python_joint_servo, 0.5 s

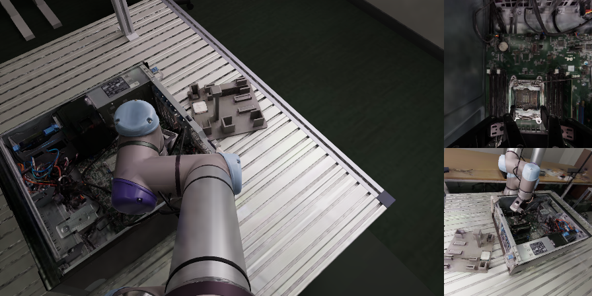R joints 55 -100 142 -132 -90 55, 335 -72 60, 0 1 -100, 100 0 0, 45. Camera -10 5 824, 38 -31 -87, -62 -79 1
arm.servo_j([0.954, -1.754, 2.483, -2.301, -1.564, 0.954])
arm.gripper.move(0.045)

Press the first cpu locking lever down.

arm.servo_j([0.900, -1.776, 2.415, -2.211, -1.565, 0.901])
